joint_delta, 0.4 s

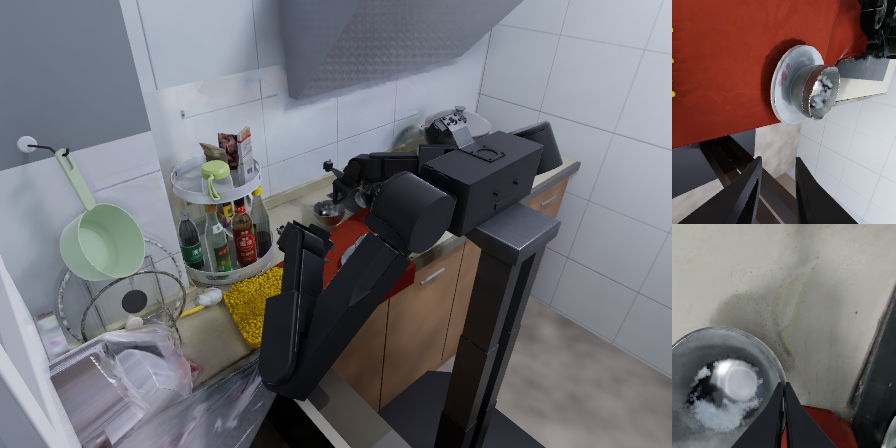R joints -56 24 68 -73 -69 -23 56, 579 -99 74, 38 27 -89, 34 -93 -14, 2. L joints 5 -48 -12 134 97 52 -69, 274 187 167, 13 -69 -71, 10 -70 71, 25. Camera -441 762 890, 63 -53 -56, -64 -76 0

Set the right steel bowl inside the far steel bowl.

R487510496477502488509498 L500500500500500500500501
